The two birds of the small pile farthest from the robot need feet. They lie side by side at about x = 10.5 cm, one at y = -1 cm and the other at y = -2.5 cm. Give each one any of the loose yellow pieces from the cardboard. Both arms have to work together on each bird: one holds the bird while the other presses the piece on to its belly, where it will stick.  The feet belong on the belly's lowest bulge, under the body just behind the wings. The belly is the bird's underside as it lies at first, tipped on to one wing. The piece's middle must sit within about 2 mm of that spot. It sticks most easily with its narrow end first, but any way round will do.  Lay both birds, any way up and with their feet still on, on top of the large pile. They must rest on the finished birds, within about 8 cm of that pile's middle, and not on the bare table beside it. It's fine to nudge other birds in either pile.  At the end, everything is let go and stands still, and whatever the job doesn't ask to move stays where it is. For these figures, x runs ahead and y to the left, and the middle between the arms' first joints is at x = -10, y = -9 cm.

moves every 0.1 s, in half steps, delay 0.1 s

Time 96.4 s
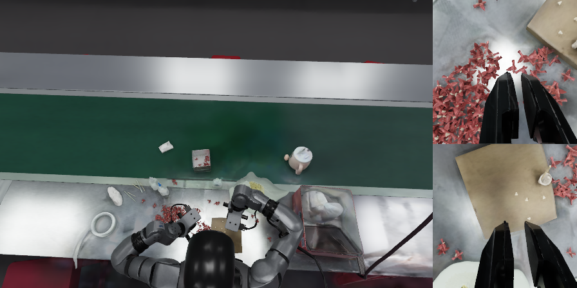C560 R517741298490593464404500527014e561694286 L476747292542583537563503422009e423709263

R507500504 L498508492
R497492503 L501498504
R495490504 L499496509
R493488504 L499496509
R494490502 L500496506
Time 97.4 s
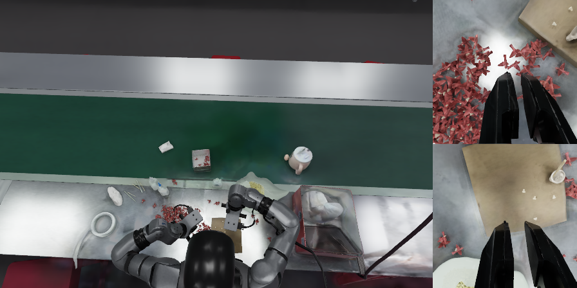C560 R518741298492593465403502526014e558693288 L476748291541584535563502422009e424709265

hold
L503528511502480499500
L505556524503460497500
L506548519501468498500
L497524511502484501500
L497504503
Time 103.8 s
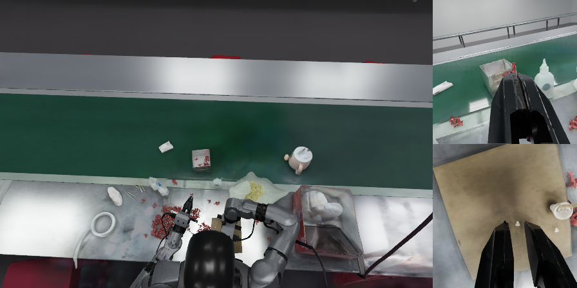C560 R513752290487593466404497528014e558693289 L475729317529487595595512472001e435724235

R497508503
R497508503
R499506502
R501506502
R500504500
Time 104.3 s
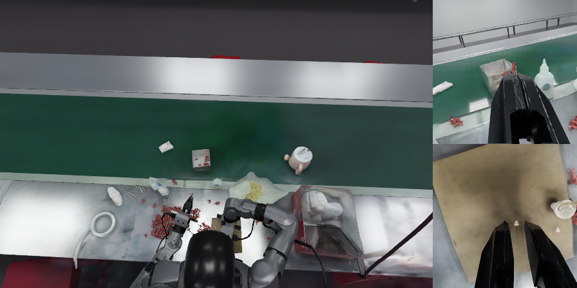C560 R513754291487593466404497528014e557694289 L475729318529487595595512472001e435724235

R498504501
hold
R498504501
hold
R498504501
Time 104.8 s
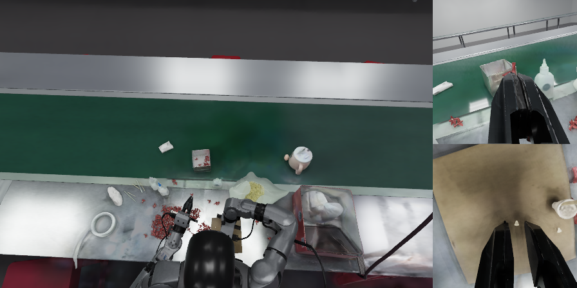C560 R513755291487593466404497528014e557694289 L475729318529487595595512472001e435724235

hold
R498502501
R500500500
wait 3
R500502500500500500495
R500502500500500500495
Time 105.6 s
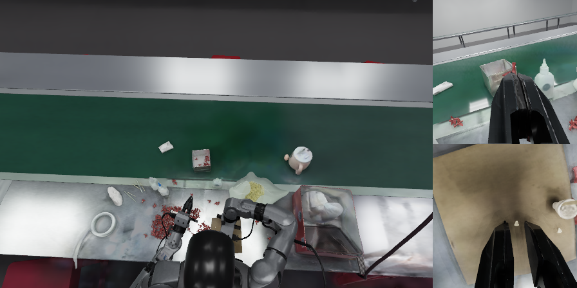C560 R513755291488593466404498528012e557695289 L475729318529487595595512472001e435724235

R498502501500500500495
R498502501500500500495
R498500501501500502495
hold
hold
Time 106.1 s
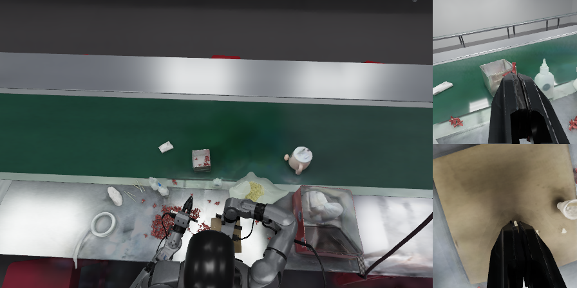C560 R513755291488593466404497527003e557694289 L475729318529487595595512472001e435724235

hold
R498500501500500500507
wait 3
R497466505499506502500
R495432510497512505500
R484398522491532513500
R474388531485546519500
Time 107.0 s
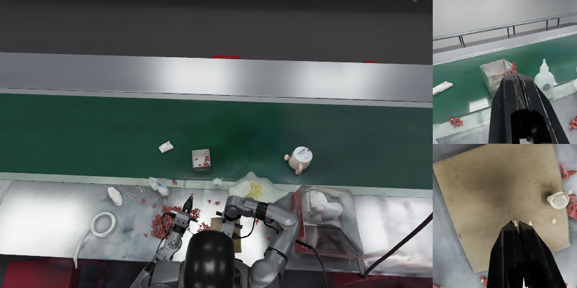C560 R512747293482593467407495536003e558691289 L475729318529487595595512472001e435724235

R462402547482558524500
R452418561481560527500
R442444578481562527500
R436458591483564526500
R432472600483564526500
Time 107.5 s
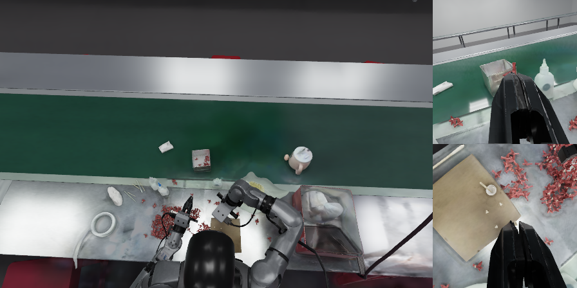C560 R502734304452582469433489573003e557688290 L475729318529487595595512472001e435724235

R432476606484564524500
R425472596486560523500
R421466583487556521500
R448470549492534515500
R476478524496516507500
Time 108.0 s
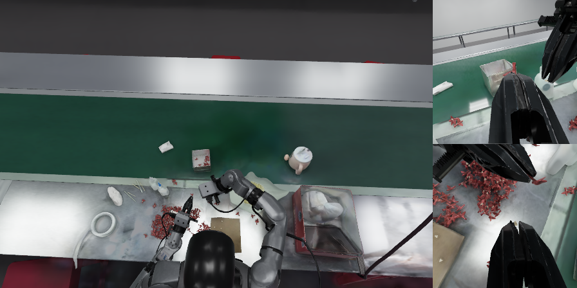C560 R485731319432572484469491595003e547691294 L475729318529487595595512472001e435724235

R497484511
R495484504
R494484502
R494484502
R496488501
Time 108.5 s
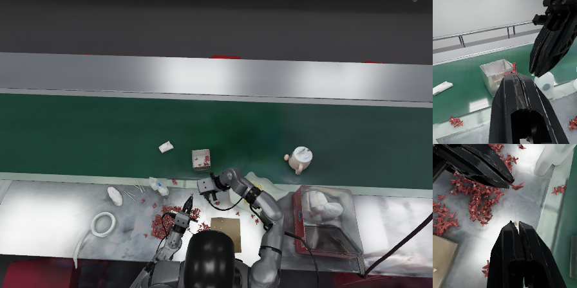C560 R485730321431571486472491596003e546690294 L475729318529487595595512472001e435724235

R498492501
hold
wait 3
R495498497
R490496495
R490496495
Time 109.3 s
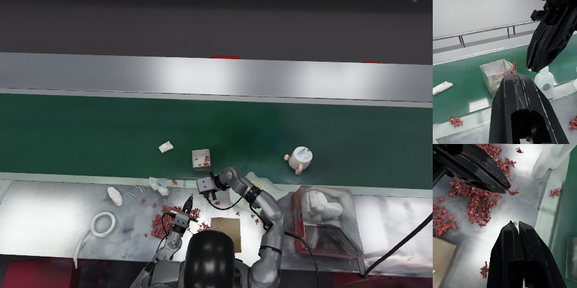C560 R484729321430571486471491595003e545690294 L475729318529487595595512472001e435724235

R490494495
R490494495
R490496495
R490496495
R490496495
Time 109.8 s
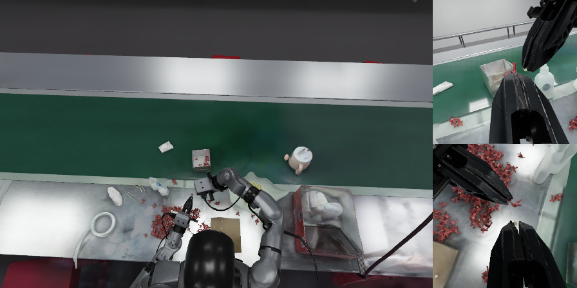C560 R482728320431571486471491595003e544689295 L475729318529487595595512472001e435724235

R488494495
R488496495
R491496497
R491496497
R493498496
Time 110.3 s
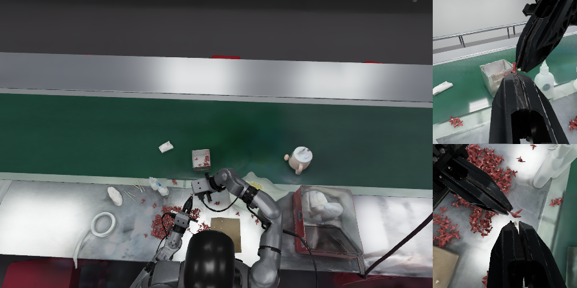C560 R480727319431571486472491595003e543688295 L475729318529487595595512472001e435724235

R493496496
R495496497
R495496497
R495498497
R495498497
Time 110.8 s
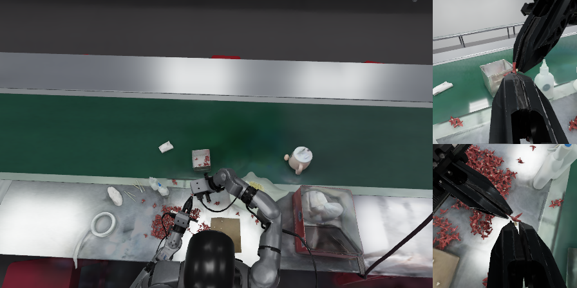C560 R479727318431571486472491596003e543688295 L475729318529487595595512472000e435724235

R495498497
R495498497
R495498497
R497498497
R497498497
R497498497
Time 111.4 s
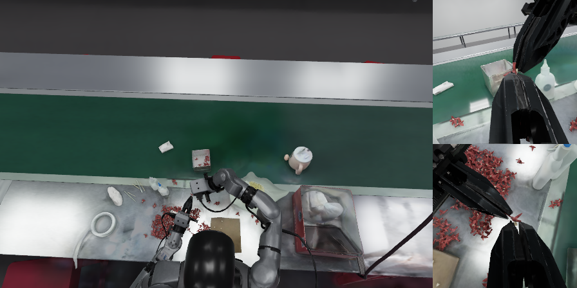C560 R479727319431571487472491596003e543688295 L474729318529487595596512473000e435724235

hold
R499498498501498502514
R499498498501498502514
R498498501501500502509
hold
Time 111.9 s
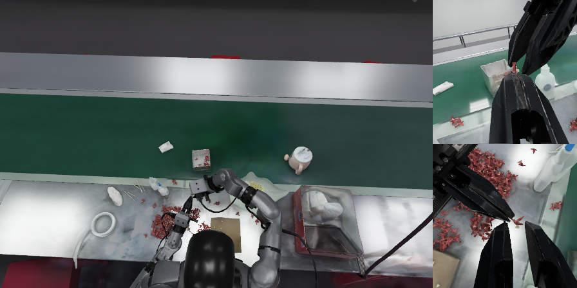C560 R478726317430570485470490595016e543688295 L475729317530487595595512472000e435724235

R506506505
R506506505
R512504505
R517504507
R526506509
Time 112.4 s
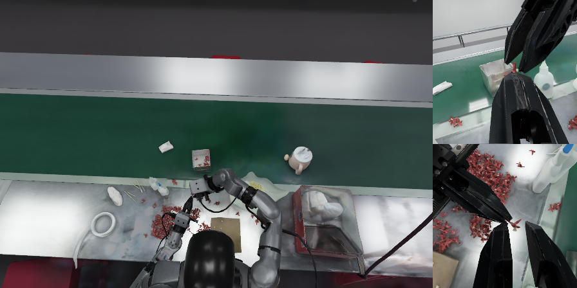C560 R479726318430570487472490595016e543688295 L475729317529487595595512472000e435724235

R531508512
R524508511
R512504507
R505504503
R504504501
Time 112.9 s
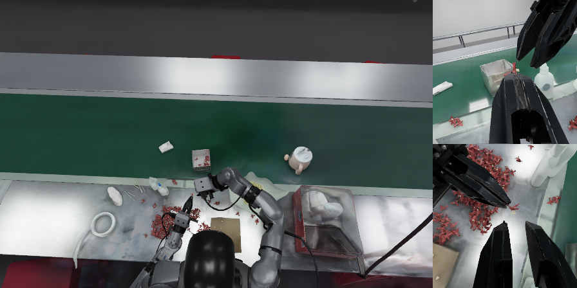C560 R482726320429569486472490596016e545689294 L475729318529487595595512472000e435724235

R504504501
R504504501
R504504501
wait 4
R510506484506478494500 L480514483487496500500
R521512466511456488500 L458528467473492500500
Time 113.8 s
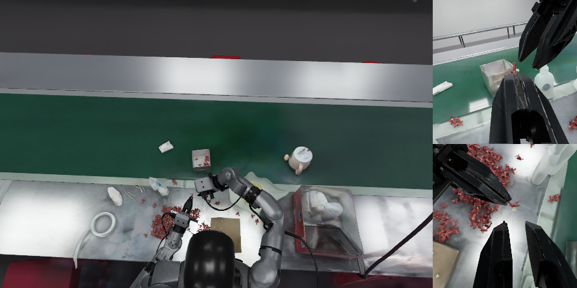C560 R483727319431570485469490595016e545689294 L474729317529488595595512472000e434721234

R529514458516442485500 L445532458465490500500
R531514457518438484500 L444528459466490498500
R531516457518436484500 L444526461466490498500
R530518455518436484500 L444530459466490498500
R530524453518436484500 L446532460466494498500
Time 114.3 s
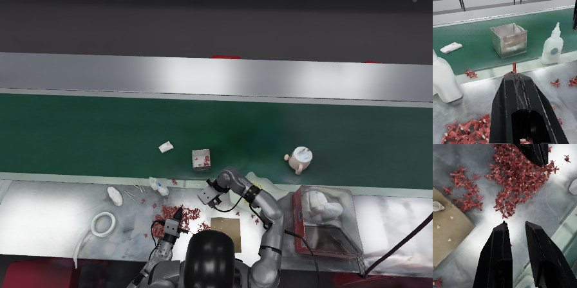C560 R491730311451580466429486569016e545688295 L462738305521516596597505478000e429710225

R532528453518436484500 L447538462464494498500
R530538449516436485500 L452544466464498498500
R532546446516436485500 L457550467465500500500
R537562443516436483500e494498502 L459560469463504501500
R538576440516436483500e492500502 L461566468463504501500
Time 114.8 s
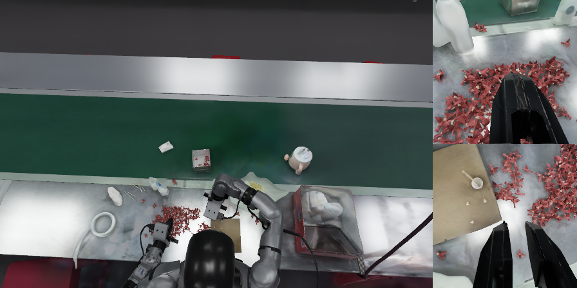C560 R498738302479590461404490528016e543690295 L452747295521542588598497478000e426700222

R533592450512442486500 L473556479475502501500
R526604461511452488500 L481544487486500502500
R514570479506472492500 L490528495494500502500
R511532495505488494500 L494516494
R502506501 L494508495
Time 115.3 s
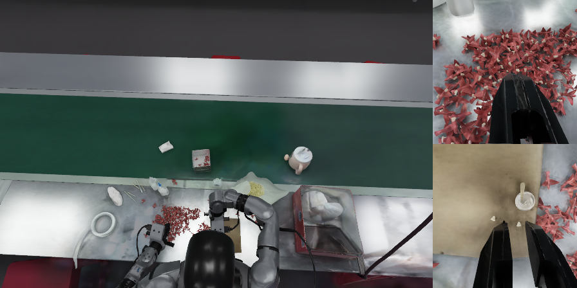C560 R502754296498593464400497497016e541694295 L449754293522551583597494477000e425699223

R499502498 L494506495
L494506495
L494506495
L497504497
hold
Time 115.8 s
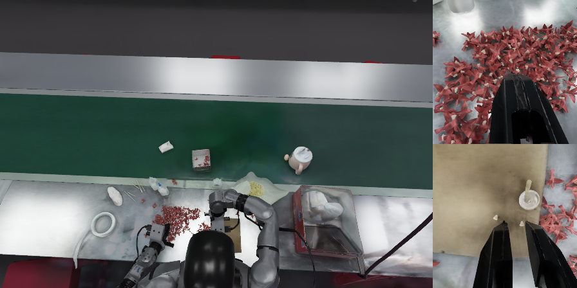C560 R502754296499593464400497496016e540694295 L449755292522551583597495477000e425699223

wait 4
R492504502 L500500500500500500514
R485506505 L498500501500500500509
R489508505 L500494500500500500505
R497508505 L500490500
R502504501 L501484502
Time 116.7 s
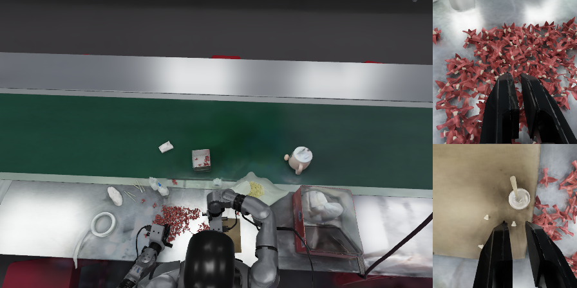C560 R500755297498593464400497497016e538694295 L449755292522552583597495477008e425698223

R502504499e497490503 L501482504
R502504501e497488503 L501482504
R504504501 L503484503
R504504499 L503484503
R504502499 L503488503
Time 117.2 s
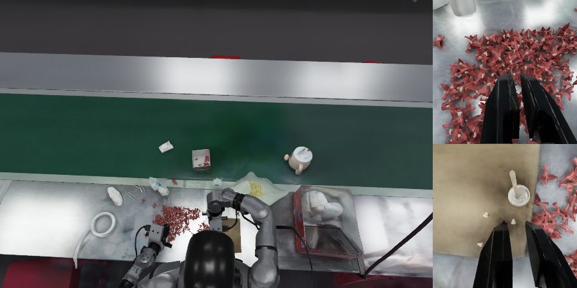C560 R500755297498593464400497496016e537693295 L449752292522552583597496477008e424696223

R504502499 L501492504
R504502499 L501494504
L501496502
hold
L503498503
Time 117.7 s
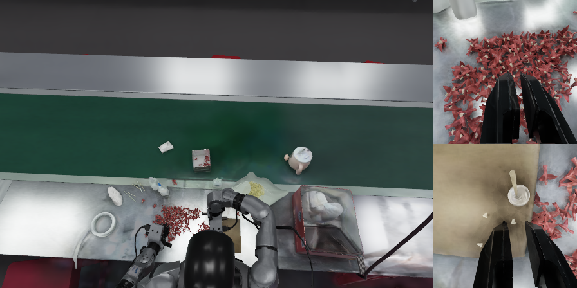C560 R500755297498593464400496497016e537693295 L449751292522552583597496477008e424695223

hold
hold
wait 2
R504498499
R504494499
R503494497
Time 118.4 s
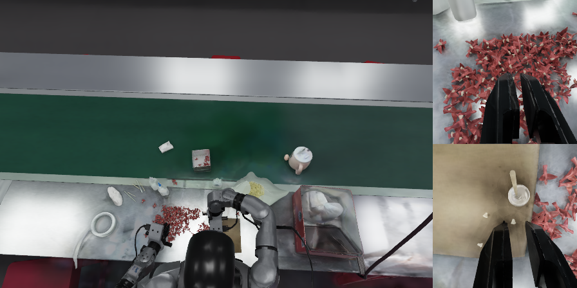C560 R500755297497593464400496497016e538693295 L449751292522551583597495477008e424695223

R504496499
R502498501
R501500502
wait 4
R501502502502500499495
R501504502502500499495
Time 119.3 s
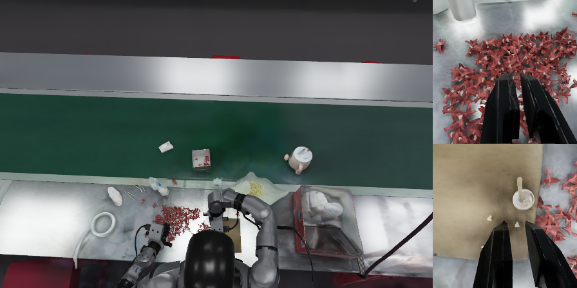C560 R501755296498593464400497497015e538693295 L449751292522551583597495477008e424695223

R499502502500500500495
R496502501501500502495
R496502499501500502495
R493502498501502502495
R493502498
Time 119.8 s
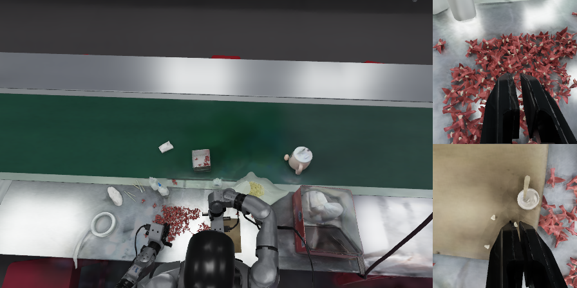C560 R502755297499593464400498496003e538693295 L449751292522551583597495477008e424695223

R494500500
R494500500
R496502499
R496502499501500502507
R496502499
R496500499
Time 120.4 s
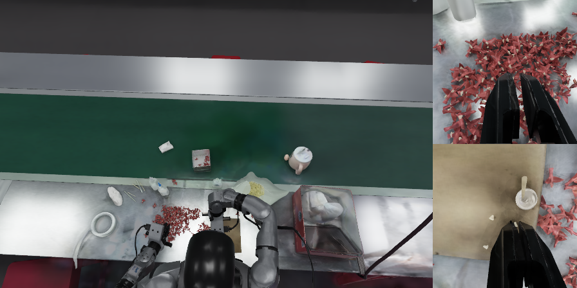C560 R501755296499593464400497496003e539692295 L449751292522551583597495477008e424695223

R496500499
R496500499
hold
R496500499
R496500499
R493464504497510503500
R491428511495518506500
R482402518489538512500
R473398523484554517500
R469414530479564521500
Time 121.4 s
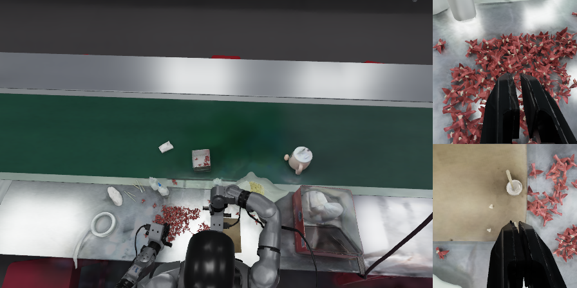C560 R501743300487592462402493516003e543687295 L449751292522551583597495477008e424695223

R467426537479566521500
R464442546481566520500
R465450557483568520500
R463462564484568522500
R466470567484568522500
